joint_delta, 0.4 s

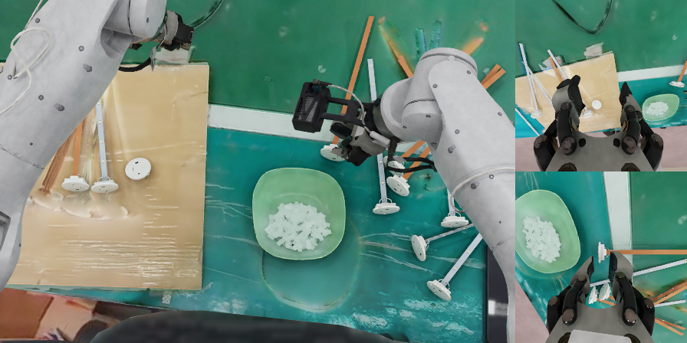R joints -24 -69 23 -54 -34 -50 60, 504 -89 58, -2 40 -92, 98 -16 -9, 24. L joints 25 -72 -49 -63 48 19 -84, 593 189 175, 30 -3 -95, -10 -99 0, 60. Camera 183 -2 1017, 26 4 -96, 14 -99 0

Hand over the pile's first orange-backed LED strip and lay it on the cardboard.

R515496447523502503451496 L500500500500500500500501
